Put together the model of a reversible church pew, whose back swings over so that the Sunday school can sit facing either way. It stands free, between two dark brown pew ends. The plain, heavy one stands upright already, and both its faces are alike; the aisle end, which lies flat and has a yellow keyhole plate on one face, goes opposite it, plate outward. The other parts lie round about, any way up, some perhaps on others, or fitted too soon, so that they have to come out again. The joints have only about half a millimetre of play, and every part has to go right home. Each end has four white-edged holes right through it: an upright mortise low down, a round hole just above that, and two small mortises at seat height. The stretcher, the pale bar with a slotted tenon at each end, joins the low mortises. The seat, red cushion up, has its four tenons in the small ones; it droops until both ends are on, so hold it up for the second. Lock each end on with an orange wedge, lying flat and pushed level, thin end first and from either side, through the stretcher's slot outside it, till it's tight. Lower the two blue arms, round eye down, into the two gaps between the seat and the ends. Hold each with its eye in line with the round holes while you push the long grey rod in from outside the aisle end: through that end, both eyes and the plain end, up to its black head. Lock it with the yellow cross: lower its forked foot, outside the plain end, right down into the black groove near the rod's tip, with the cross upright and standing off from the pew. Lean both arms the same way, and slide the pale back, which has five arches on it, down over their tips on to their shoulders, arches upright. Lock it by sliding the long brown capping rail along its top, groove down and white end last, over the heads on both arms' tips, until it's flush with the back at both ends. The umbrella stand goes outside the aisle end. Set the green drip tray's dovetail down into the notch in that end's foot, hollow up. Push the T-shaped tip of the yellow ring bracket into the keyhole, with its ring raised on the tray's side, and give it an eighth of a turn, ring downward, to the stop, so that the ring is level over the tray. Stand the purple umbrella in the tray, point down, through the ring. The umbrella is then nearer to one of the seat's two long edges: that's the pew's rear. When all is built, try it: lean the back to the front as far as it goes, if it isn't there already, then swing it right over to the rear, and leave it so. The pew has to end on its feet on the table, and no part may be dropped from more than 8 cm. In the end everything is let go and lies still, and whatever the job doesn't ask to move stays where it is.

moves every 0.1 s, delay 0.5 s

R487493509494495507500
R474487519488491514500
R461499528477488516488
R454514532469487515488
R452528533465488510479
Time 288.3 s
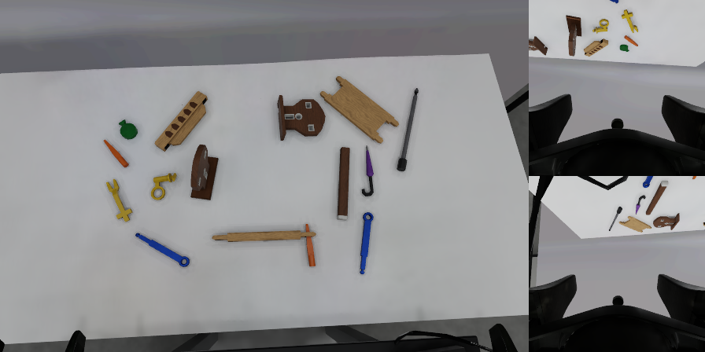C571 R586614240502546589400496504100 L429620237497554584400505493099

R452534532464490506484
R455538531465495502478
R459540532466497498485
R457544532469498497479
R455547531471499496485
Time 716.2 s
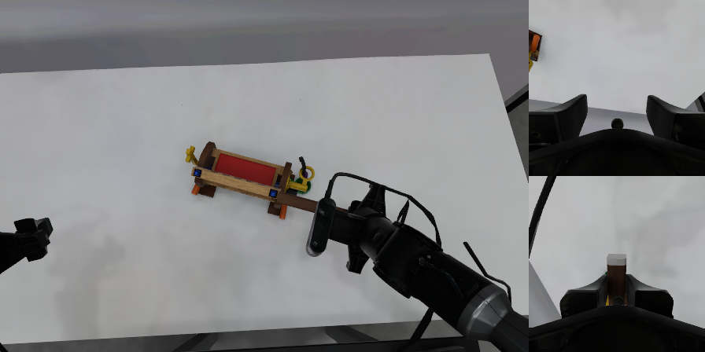C571 R540655283498592539475538411021 L412626272490587548403503476065

R494500503
R494499503
R494499503
R494500503
R496500502
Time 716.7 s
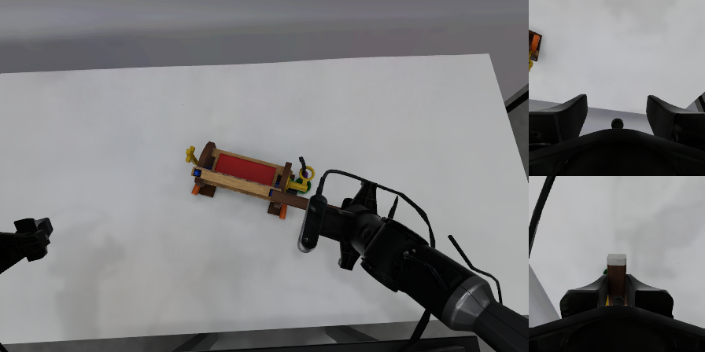C571 R538656284499592539474537411021 L412626272490587548403503476065

R498500502
hold
hold
hold
hold
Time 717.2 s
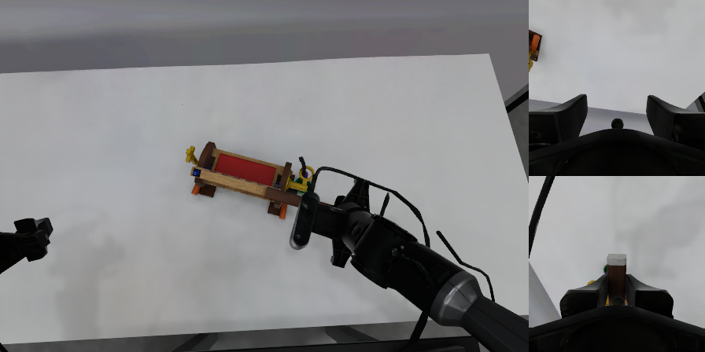C571 R535655285499592539474537411021 L412626272490587548403503476065

R494500502
R488500504
R490500503
R490500503
R490500503
R489500503
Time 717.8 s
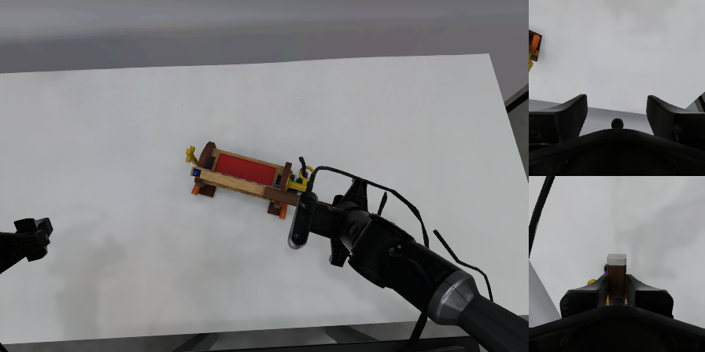C571 R534655286499592539474538411021 L412626272490587548403503476065

R493500502
R495500502
R494500502
R493500502
R493500502
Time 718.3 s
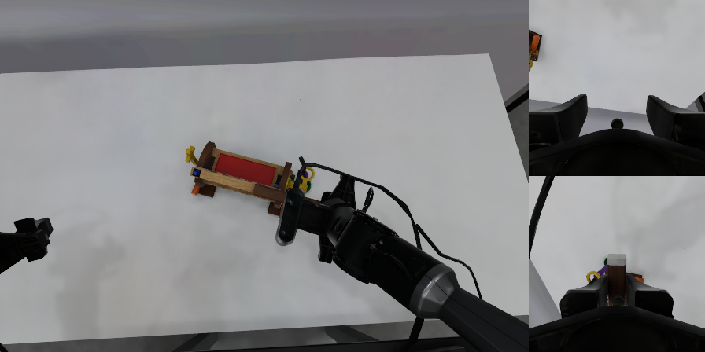C571 R529655287499592540475538411021 L412626272490587548403503476065

R494501502
R497501501
hold
hold
hold
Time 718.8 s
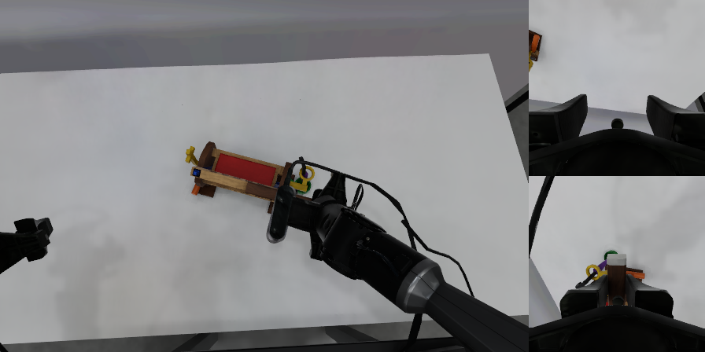C571 R526655288499592540475538411021 L412626272490587548403503476065

R488500503
R476500507
R467500510
R464499510
R467499509
R469500508499502500490
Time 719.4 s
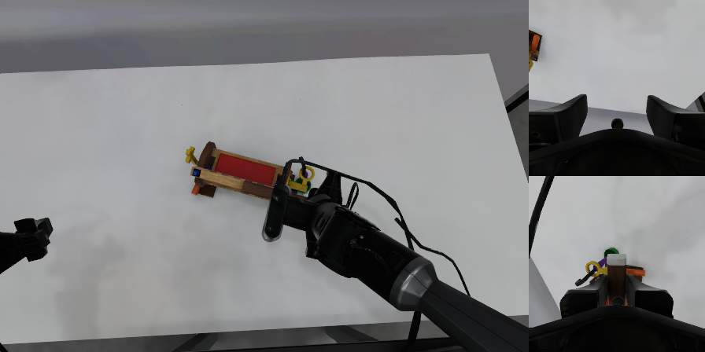C571 R524655289499592540475538411021 L412626272490587548403503476065

R480500505
R484500503
R485500503
R488500502
R489501502
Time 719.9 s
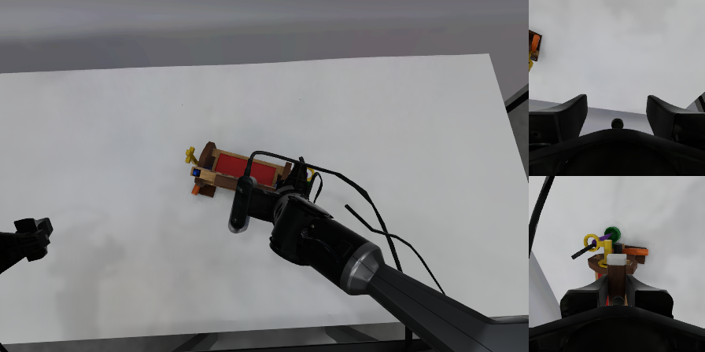C571 R509655293500591541477540411021 L412626272490587548403503476065

R489500502
R492500501
R491501501
R490501502
R491500502
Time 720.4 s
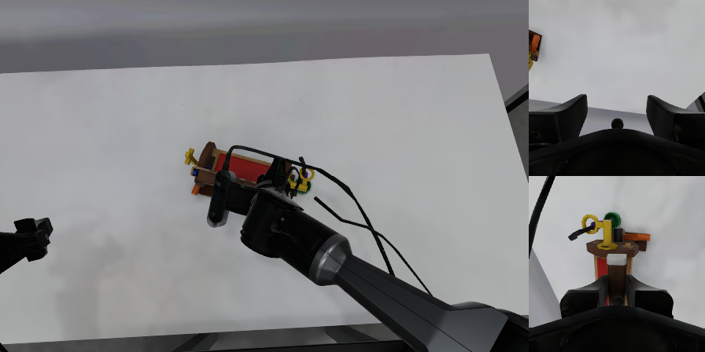C571 R503655295501591540477540411021 L412626272490587548403503476065

R491501501
R491501501
R490501501
R493501500
R494501500
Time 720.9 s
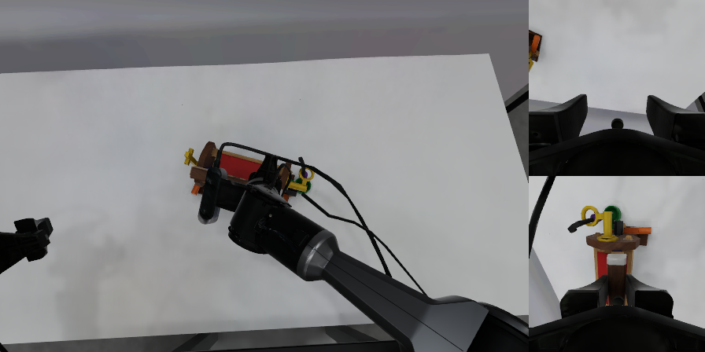C571 R500655296501591540476540411021 L412626272490587548403503476065

R495501500
R496501500
R496502500
R496502500
R496501500
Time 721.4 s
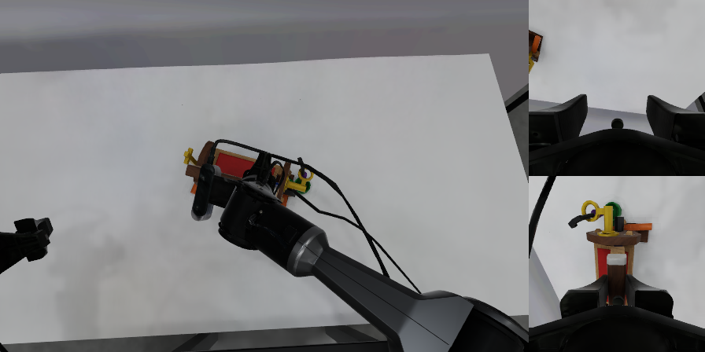C571 R498655296502592540475539411021 L412626272490587548403503476065

R496501500
R496501500
R497501501
R497501501
R498500501
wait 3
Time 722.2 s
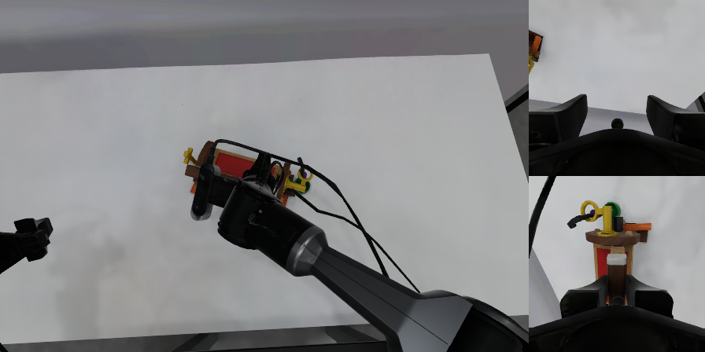C571 R498655296502592539475539411021 L412626272490587548403503476065

hold
R499500500501499501514
R499500500501499501514
R500500500500499501510
R507499497
R509499497499502497500
R509499498499502497500
R507498499
R504497500
R502496501
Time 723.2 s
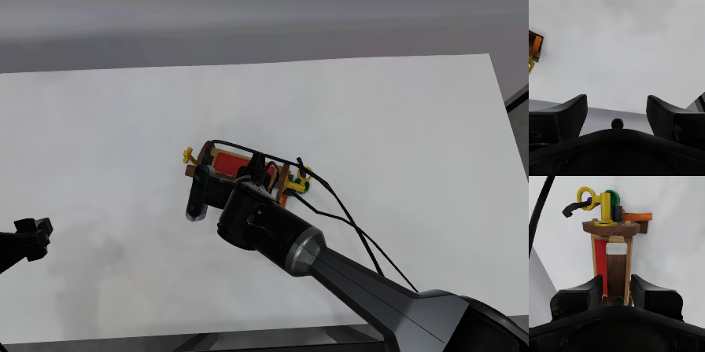C571 R495656297497591541476539411034 L412626272490587548403503476065

R501496501
R501496502
R500497501
R500498501
hold
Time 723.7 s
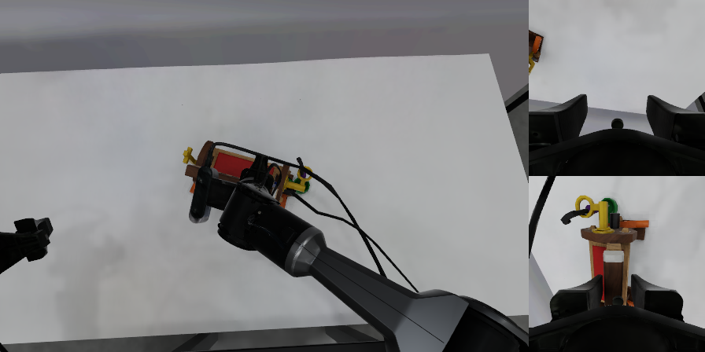C571 R497657296500592539476538411034 L412626272490587548403503476065

hold
hold
R501503504501500504500
R501505507502499507500
R502503512502499507500
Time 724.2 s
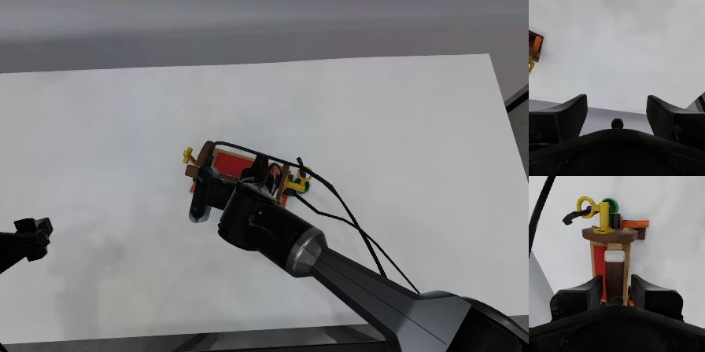C571 R497656296500592539475538411034 L412626272490587548403503476065

R501499515501499505500
R502495520500499503500
R502494523
R504497527498500502500
R505503527497500501500
R506508526496499501500
R505511523496499501500
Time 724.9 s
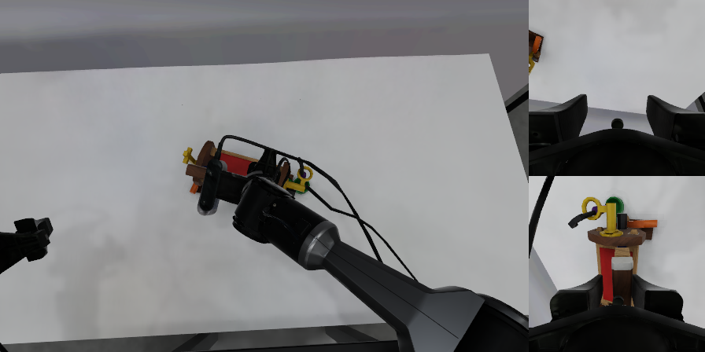C571 R499656300495591541474539412034 L412626272490587548403503476065

R503511516497499500500
R501511512497499500506
R499512509497499500506
R498511506497499501500
R499511506497499501500
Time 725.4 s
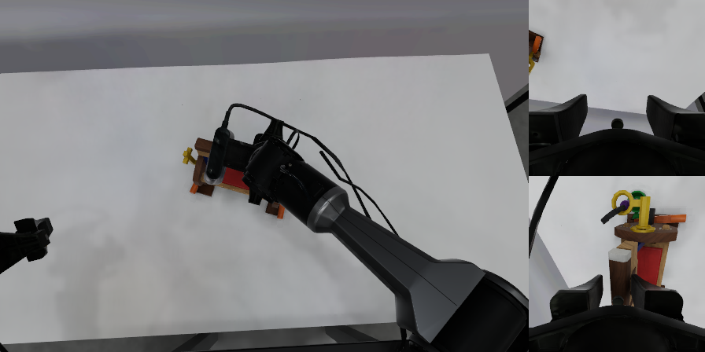C571 R501653312494591541472538412034 L412626272490587548403503476065

R499510506
R499510507
R499510504
R499506501498500501512
R499502499498500501512
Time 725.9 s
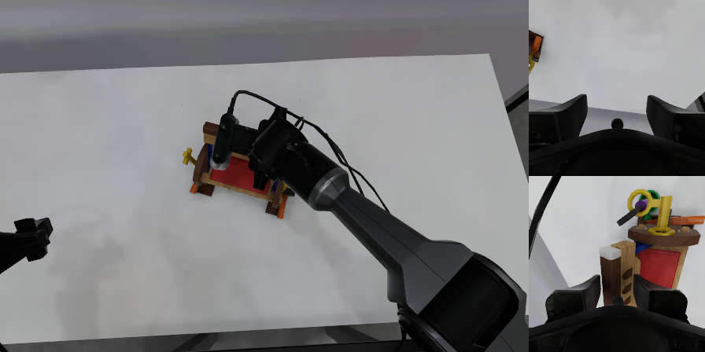C571 R503656317494592539473536411039 L412626272490587548403503476065

R499502499498500501506
R498502499
R497502499
R496502499
R496503499
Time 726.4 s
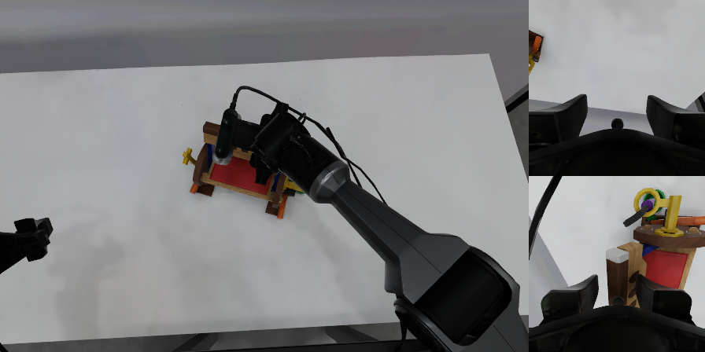C571 R503656319494592539473536411050 L412626272490587548403503476065

R497503499
R497503499
R498503500
R499503500
R500503500
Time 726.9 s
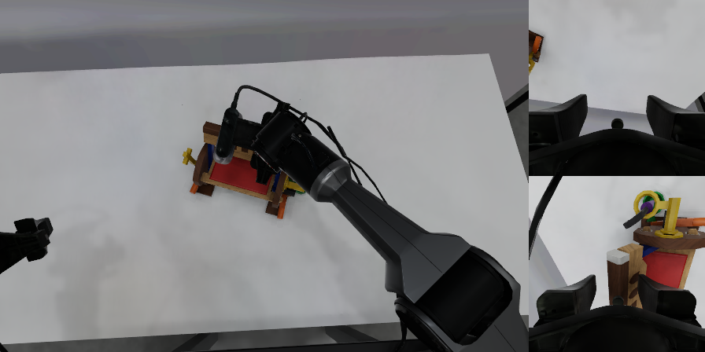C571 R504656319494592538472535411051 L412626272490587548403503476065

hold
hold
hold
hold
R502487495
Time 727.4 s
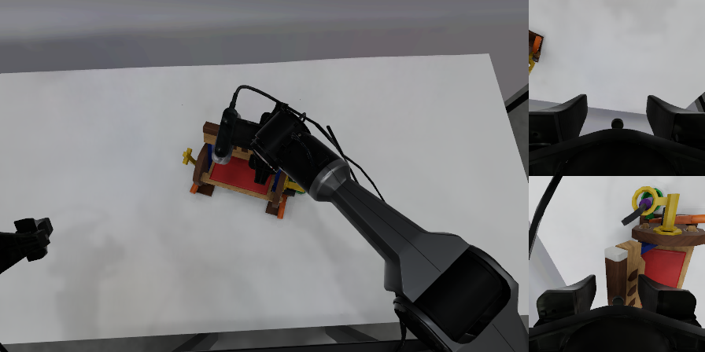C571 R503656319493592537472534410051 L412626272490587548403503476065

R503473489
R512460478499504503500
R520451469500509508500
R533453462499515511500
R542458461498519512500
R549465464499522513500
R552469465499524514500
R554471467501525515500
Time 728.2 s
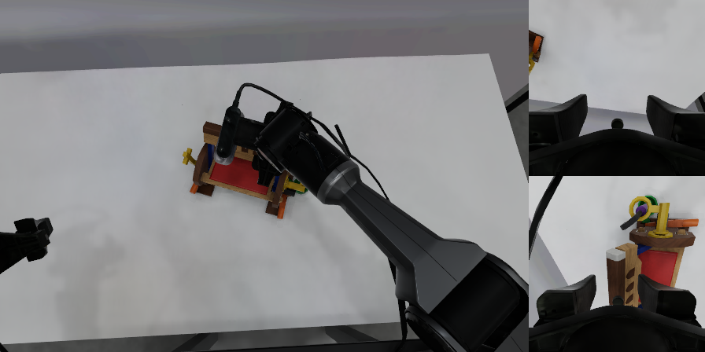C571 R506648314492593536469533411051 L412626272490587548403503476065

R555473469502526515500
R557475471504528515500
R558476473504529516500
R560478476506531516500
R561480478507532516500
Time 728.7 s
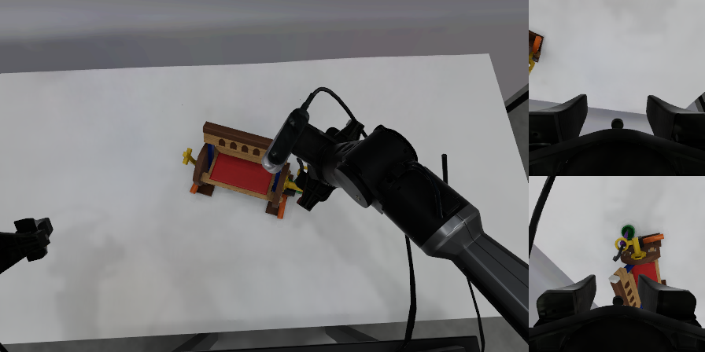C571 R525634300489593536443524422051 L412626272490587548403503476065

R563482481509533515500
R565483483509533514500
R566487486508531509500
R567490487507529505500
R556501483504524503500
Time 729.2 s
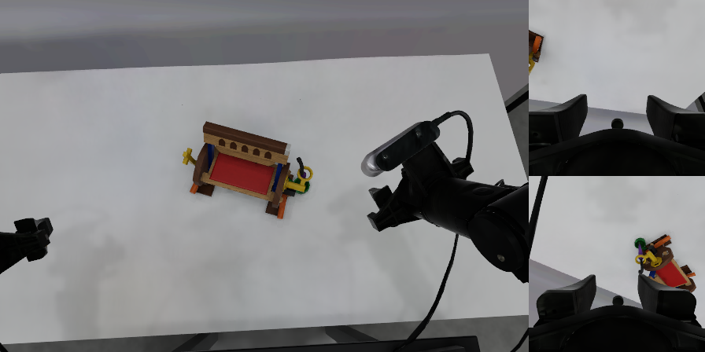C571 R552624289487589544413511453051 L412626272490587548403503476065

R545510478501519501500
R525510484500511501500
R511504492501505501500
R503499499
R500498500
